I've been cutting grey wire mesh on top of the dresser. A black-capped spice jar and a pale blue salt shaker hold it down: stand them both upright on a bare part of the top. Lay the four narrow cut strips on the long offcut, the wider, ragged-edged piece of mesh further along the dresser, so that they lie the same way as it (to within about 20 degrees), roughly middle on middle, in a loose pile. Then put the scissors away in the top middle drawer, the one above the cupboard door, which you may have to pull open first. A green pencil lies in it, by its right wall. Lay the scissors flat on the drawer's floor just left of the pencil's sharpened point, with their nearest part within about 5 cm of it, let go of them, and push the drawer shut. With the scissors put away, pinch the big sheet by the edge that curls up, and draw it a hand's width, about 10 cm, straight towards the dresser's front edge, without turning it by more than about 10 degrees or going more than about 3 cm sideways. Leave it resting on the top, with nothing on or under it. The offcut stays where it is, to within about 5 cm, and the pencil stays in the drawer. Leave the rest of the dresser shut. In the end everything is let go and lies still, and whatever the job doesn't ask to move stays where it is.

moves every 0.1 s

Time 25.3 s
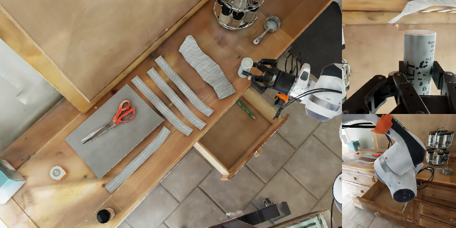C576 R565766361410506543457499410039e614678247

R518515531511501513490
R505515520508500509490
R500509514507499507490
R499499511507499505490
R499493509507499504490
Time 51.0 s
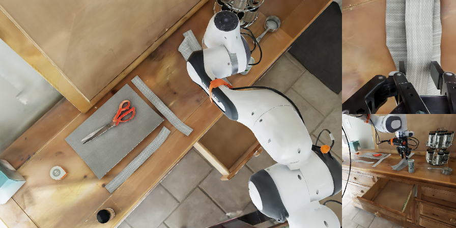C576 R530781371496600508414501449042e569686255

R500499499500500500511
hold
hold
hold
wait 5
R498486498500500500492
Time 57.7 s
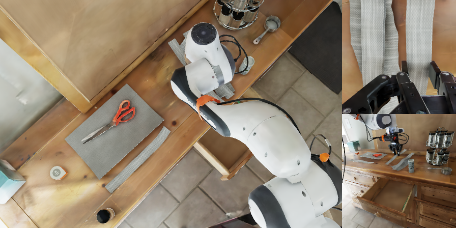C576 R520776361499600509418505443032e567679248

R540495539499508505490
R530500530498507505490
R513507517498504504490
R501512507497502504490
R493506500497500504490
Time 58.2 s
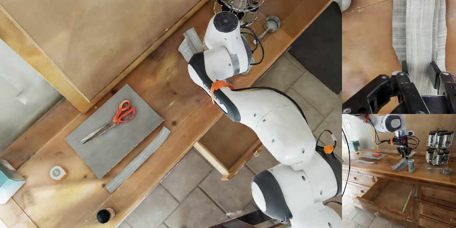C576 R532781371499600510414504449032e570685254

R490498498498500504490
R491495497498500504490
R491496496498500503490
R491495496498500503490
R491495495498500503490
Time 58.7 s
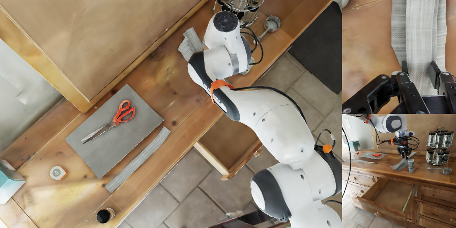C576 R532781372498600510414503449032e570686255

R493495495498500503490
R495495496
R498495497
R500495498
R502496499
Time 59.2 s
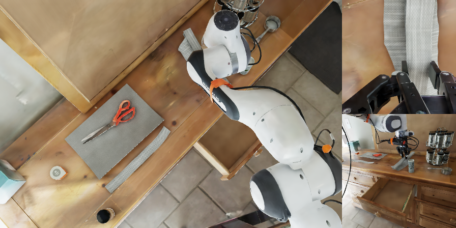C576 R529780371495600508414500449032e570686255

R502497499
R502498499
R502499499
R502499499
R501499498
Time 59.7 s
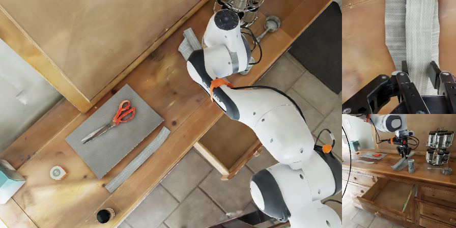C576 R530780371495600508414500449032e570686255

R501499498
R500499498
R500499498
R500499498
R501499498
R501500498
R501500498
R501501498
R501501498
hold
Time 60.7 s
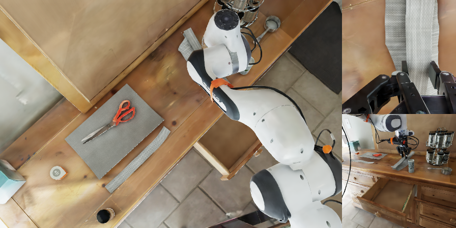C576 R530780371496600508414500449032e570686255

hold
hold
hold
hold
hold
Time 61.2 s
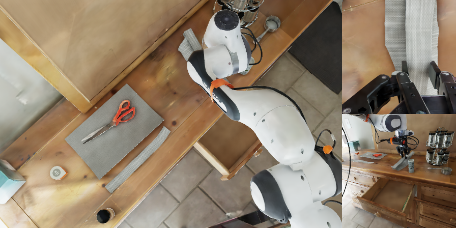C576 R530780370496600508414500449032e570686255

R499500502501500500517
R499500502501500500517
R499500502501500500517
R499500502501500500511
R499500502
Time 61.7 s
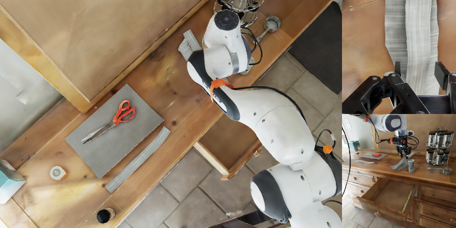C576 R530780370496600508414500449049e570686255

R500500501
R500501501
hold
hold
hold
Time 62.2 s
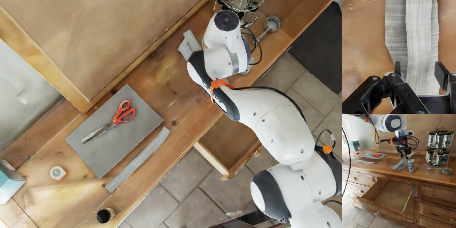C576 R530780371496600508414500449049e570685254

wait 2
R499485498
R498471495
R485467475499488499500
R473469453498476498500
R462478432498466497500
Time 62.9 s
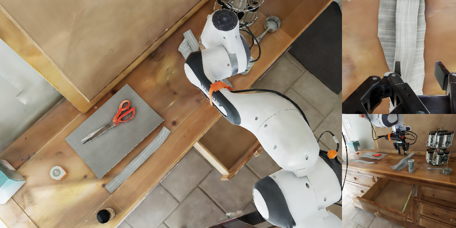C576 R526772368494599510419501442049e570681251

R458485420498461496500
R458490416499459495500
R460493417501458495500
R461496420502457495500
R462499422502457496500
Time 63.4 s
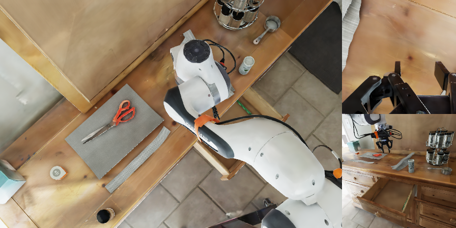C576 R506768339494600504457501409049e569667237

R462502424502457496500
R461504426502457496500
R459507429503457496500
R458509431503457497500
R457510433503458497500
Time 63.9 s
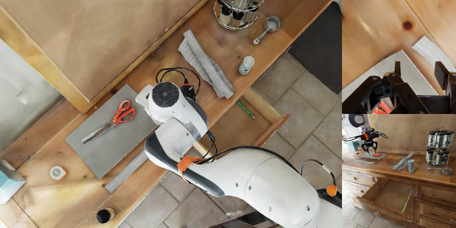C576 R487772305496600501516501401049e567660226

R456510434502458497500
R455509436502458497500
R454509438502458498500
R460507450502464499500
R467505461502471499500
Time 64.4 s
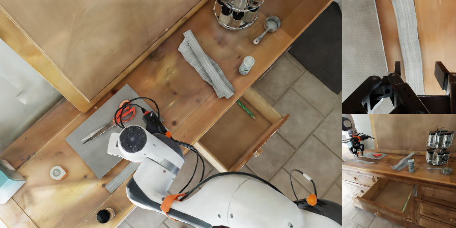C576 R471776278499600499562500421049e563659221

R479502482502481500500
R487500497502489501500
R492499507502495501500
R494498510502497501500
R494498510
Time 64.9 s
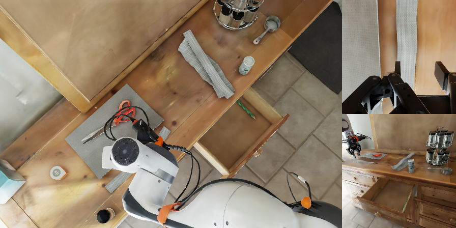C576 R468777273500600500570500429049e562659220

R494498509
R495498508
R495499507
R495499504
R495500502
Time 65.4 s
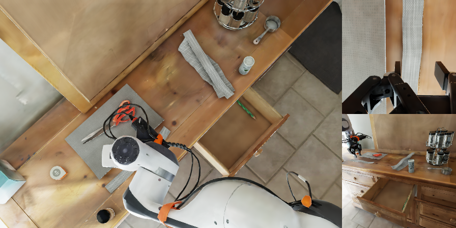C576 R468776275499600502571502430049e562659221

R496501500
R498501499
hold
hold
hold
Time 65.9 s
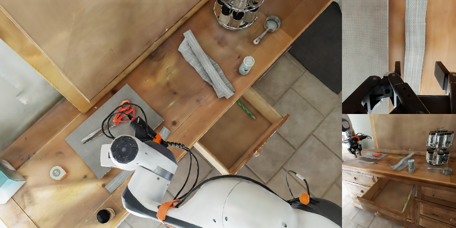C576 R467777275498600501572502430049e562660222

R502499500
R502499500
R502499500
R502499499
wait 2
R501510499
R500521499
R500530498500499500500
R498535498
R497532499
R497527499
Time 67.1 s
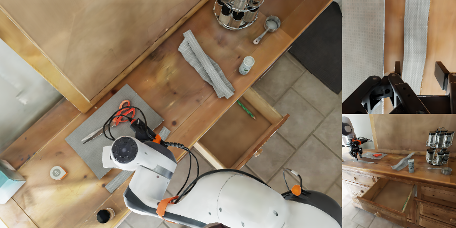C576 R467784275500600500573500432049e560662225

R498523500
R498520500
R498514500502501501460
R498510499502501501460
R497506499502502501460
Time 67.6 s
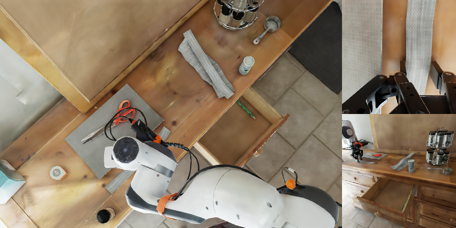C576 R467790275500600500574500432034e559665228

R497504499502502502463
R497504499502502502467
R497504499502502502467
R498504499501502501467
R500504498
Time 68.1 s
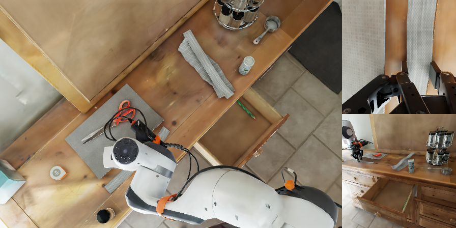C576 R466790275499600501573501432032e558665228

R501504498
R501504498
R501504498
R501489497
R502475497
R504455500
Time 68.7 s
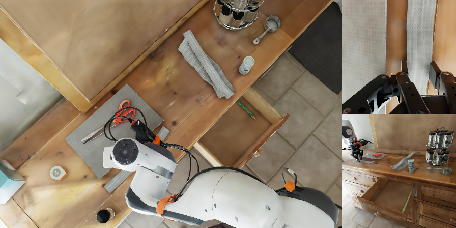C576 R466788276499600502572503431032e559664226

R507437503
R522441520498512500490
R535451538497524501490
R547471555496534502490
R552486564496539502490
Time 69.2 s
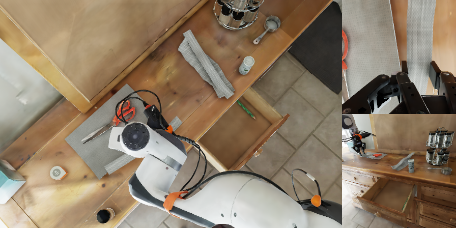C576 R475773289497600506554506416032e565659222

R552495567495541502490
R548497566495541503490
R544497565495541504490
R541497566495541505490
R540498567495541505490
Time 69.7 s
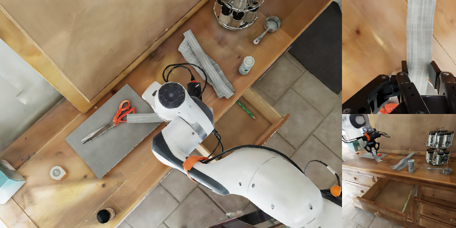C576 R496772316497600508503508400032e569660227

R539499569495541505490
R539499570495541505490
R539500570495541505490
R539500571495541505490
R539500571495541506490
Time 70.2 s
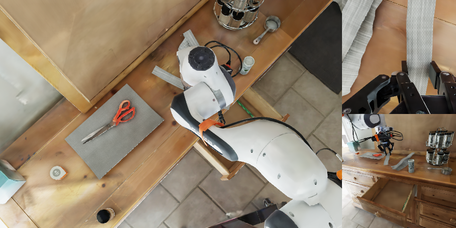C576 R515772344497599511452508413032e571667238

R539500572495541506490
R539500572495541506490
R531505562495535506490
R522510551495529506490
R509518533495518505490
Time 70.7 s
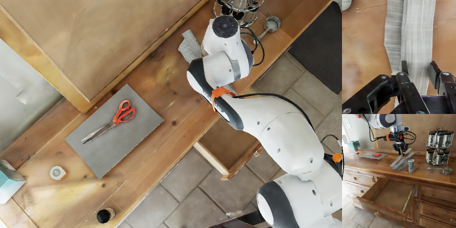C576 R531774367498599512418506443032e571678249

R501524519495510504490
R496518509495505504490
R495509504496502504490
R495501502496501504490
R496496501497501504490
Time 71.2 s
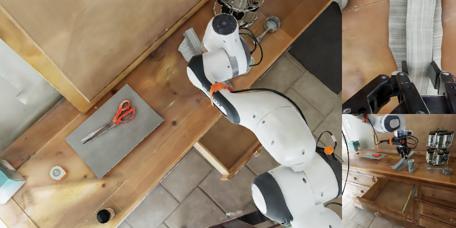C576 R531780371499599511415505448032e570684253

R496496500497501503490
R496497499496501503490
R497498498496500503490
R498500499497500502490
hold
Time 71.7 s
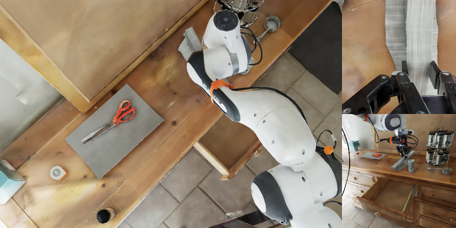C576 R530778370497600509414502450032e570685254

hold
hold
hold
hold
hold
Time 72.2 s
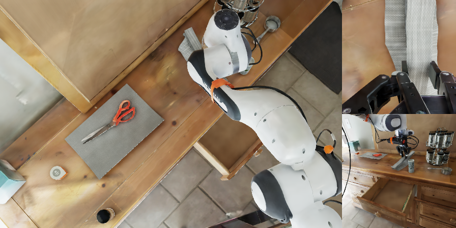C576 R530779371496600508414500449032e571686255

hold
R501499499500500500517
R501499499500500500517
R501499499500500500517
R501499499500500500511
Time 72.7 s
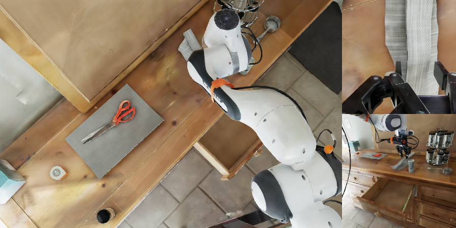C576 R530779371496600508414500449047e571686255

hold
hold
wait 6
R498485497
R495470495
R475467481500485499500
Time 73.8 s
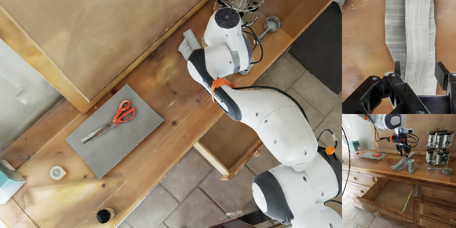C576 R530777370496600508414500449049e571685254

R455470468500471498500
R437479455500460497500
R431489447501456495500
R431496444502453494500
R433498444503452493500
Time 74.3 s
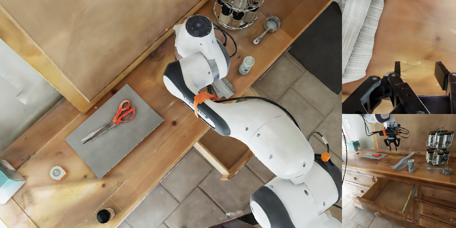C576 R505767355491600504446499416049e567678248

R436501446503452493500
R437503448504452493500
R437507450504452493500
R436511451504452494500
R435516453504452494500
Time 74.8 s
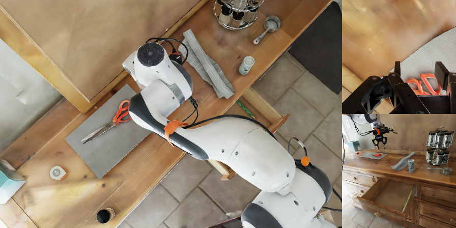C576 R475767330493600501513502401049e559677243

R433521456503452495500
R432525459503453495500
R430526463503453495500
R438523473503460496500
R447520482503467497500
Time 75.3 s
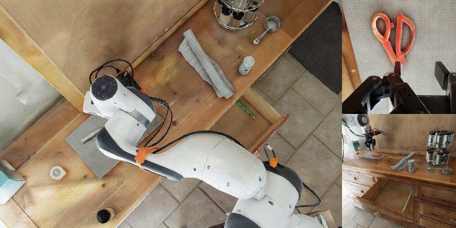C576 R452772310497600499563501422049e549682241

R466514496503480498500
R482510507503490499500
R492506513503496499500
R496505514503498499500
R497504513503499499500
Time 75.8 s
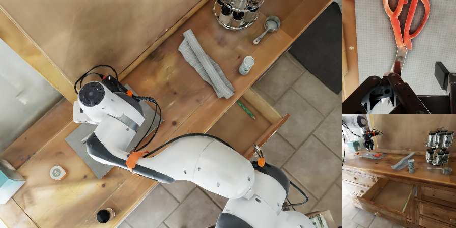C576 R445775307498600499575501434049e544687242

R497505511503500499500
R497506508
R496505504
R496502501
R497500500
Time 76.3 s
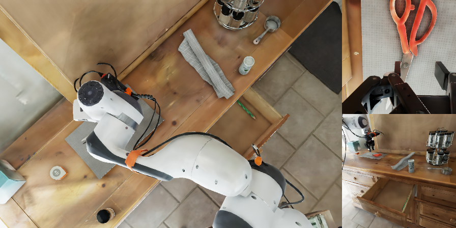C576 R444776310499600501576501435049e543690243

R499498499
R501498499
R502499500
R502499499
R502499499
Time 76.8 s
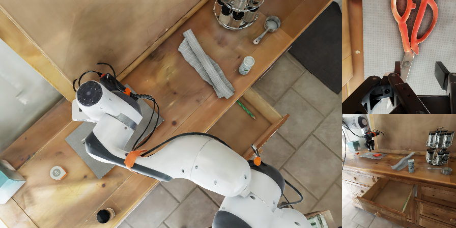C576 R443776310498600501576502435049e543690242

R502499499
R502499499
R502499499
R502499499
R502513503
R502528507500501500500
R502537509500502500500
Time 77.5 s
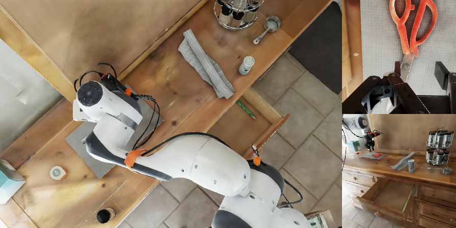C576 R444778310500600500575501434049e543691243

R500543510
R497538509
R495530508
R494518506502501502460
R494510506502501502460
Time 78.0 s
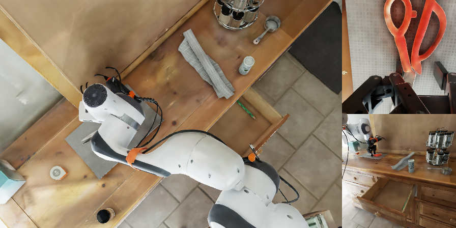C576 R445789311501600499574499433041e541695245

R494505505502500502460
R495504505502500502462
R495504505502500502472
R495504505502500502474
R496504504501500501474
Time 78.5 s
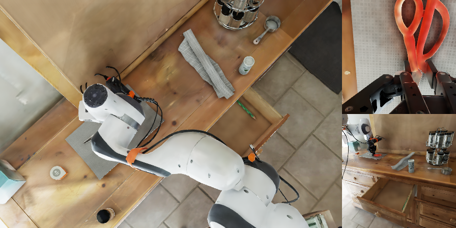C576 R445789312500600500574500432025e541696245

R497504503501500501474
R497504502
R497504502
R498504501
R499504501
R499489500
R499474500
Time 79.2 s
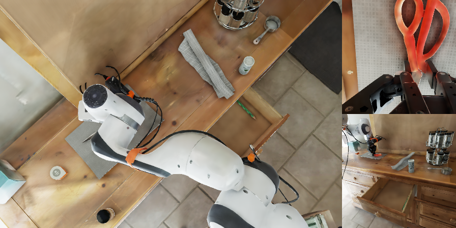C576 R444789312499600501574502432025e541695245

R505455499500501500490
R511438498499502500490
R530440493498518499490
R547449489497533499490
R566466484495544500490
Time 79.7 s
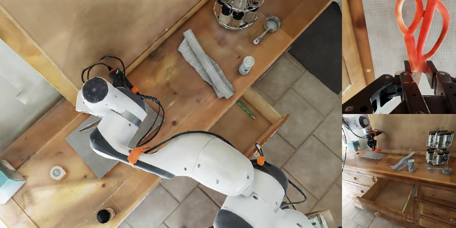C576 R448774315498600505559505420025e545687242

R579479480495549500490
R585486478496551500490
R587488476496552500490
R586487473497552501490
R584486472497553501490
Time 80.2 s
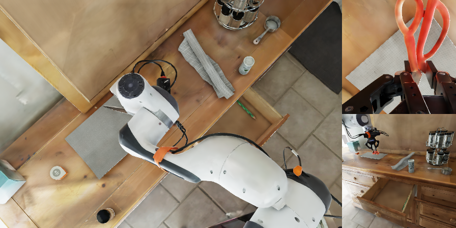C576 R473771316499600503498503400025e558671235

R584485472497553501490
R582486472498553501490
R580488472498553502490
R579491472498553502490
R577495472498553502490
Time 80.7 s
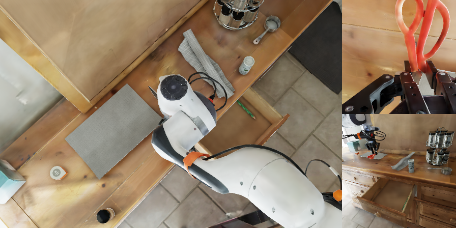C576 R501769314501600503435503424025e569659224

R576499473498553502490
R574501474498553503490
R573503474498553503490
R572503475499553503490
R571503475499553503490
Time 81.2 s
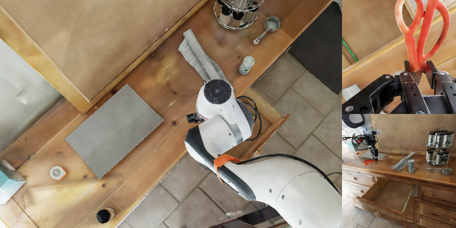C576 R529772312502600503402502482025e577653215

R569503475499553503490
R567504475498553503490
R560509476498553503490
R553515477499553503490
R543533479499540503490
